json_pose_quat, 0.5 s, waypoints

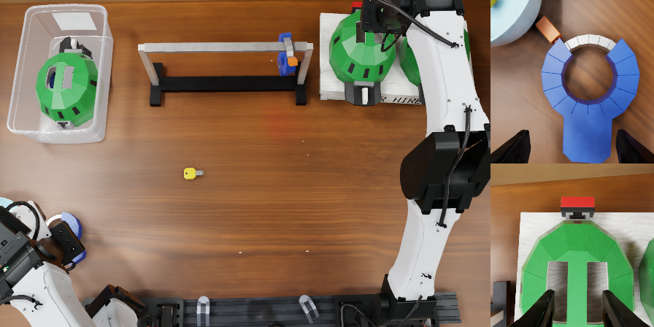R 566 -247 191, 54 -4 -84, -8 -100 0, 33. L 131 401 67, 24 28 -93, 61 -79 -8, 57. Camera 30 32 894, 31 -1 -95, -2 -100 0
{"right": {"position": [0.566, -0.247, 0.191], "rotation": [0.009, 0.959, -0.041, 0.281], "gripper": 0.033}, "left": {"position": [0.131, 0.401, 0.067], "rotation": [0.095, -0.933, -0.309, -0.161], "gripper": 0.057}}

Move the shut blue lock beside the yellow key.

{"right": {"rotation": [0.009, 0.959, -0.041, 0.282]}, "left": {"position": [0.129, 0.396, 0.061], "rotation": [0.087, -0.934, -0.303, -0.168], "gripper": 0.059}}
